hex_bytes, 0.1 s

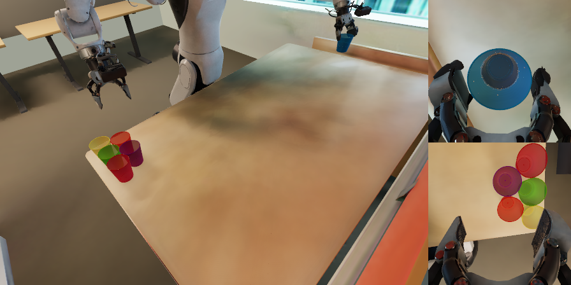R -354 377 637, 19 93 -32, -81 -3 -59, 90. L 667 459 1276, 18 87 -46, -93 -1 -38, 81. Camera 616, -6 67 74, 100 8 0

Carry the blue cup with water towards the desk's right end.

8737877B97BB8198753F2800800800800800800636
